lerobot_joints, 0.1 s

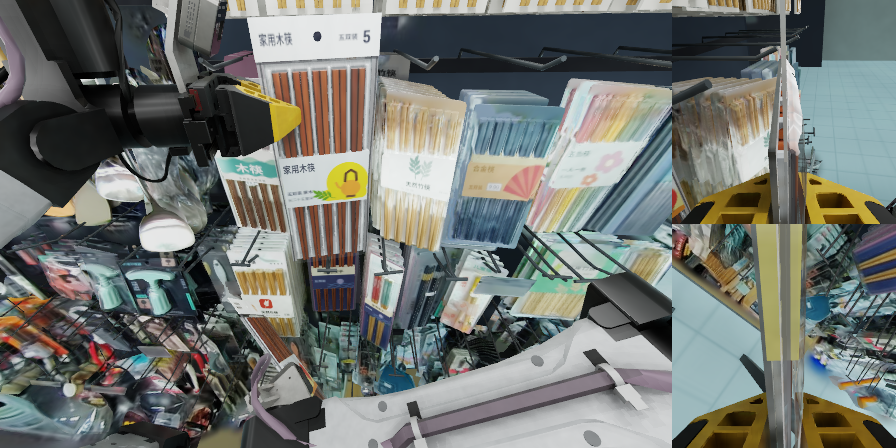R joints 98 84 60 -74 30 58, 52 -9 916, 50 -6 -86, 57 -73 38, 9. L joints -10 66 86 -23 70 3, 224 31 1292, 18 -98 -2, -98 -18 -1, 9. Camera -62 -26 1365, 79 3 -61, 2 -100 -1
{"right_j1.pos": 97.7, "right_j2.pos": 84.3, "right_j3.pos": 60.2, "right_j4.pos": -74.4, "right_j5.pos": 29.6, "right_j6.pos": 58.3, "right_grip.pos": 10, "left_j1.pos": -10.2, "left_j2.pos": 66.0, "left_j3.pos": 86.1, "left_j4.pos": -22.9, "left_j5.pos": 69.7, "left_j6.pos": 3.3, "left_grip.pos": 10}

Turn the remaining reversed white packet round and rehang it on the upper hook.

{"right_j1.pos": 97.2, "right_j2.pos": 84.8, "right_j3.pos": 61.8, "right_j4.pos": -75.4, "right_j5.pos": 31.7, "right_j6.pos": 57.6, "right_grip.pos": 0, "left_j1.pos": -9.5, "left_j2.pos": 67.0, "left_j3.pos": 85.3, "left_j4.pos": -22.2, "left_j5.pos": 70.4, "left_j6.pos": 2.3, "left_grip.pos": 0}
